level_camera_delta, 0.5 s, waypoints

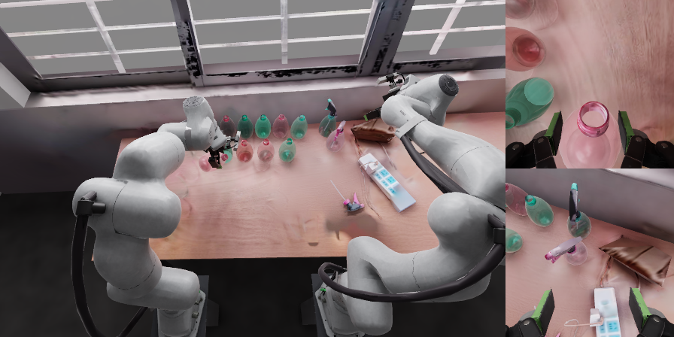R 472 902 747, -21 87 44, 91 0 43, 88. L -156 1040 620, 15 99 -7, -10 -6 -99, 67. Camera 1219, -2 87 49, 100 2 0

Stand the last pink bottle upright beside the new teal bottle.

R500500500500500500499 L426526594493500428460
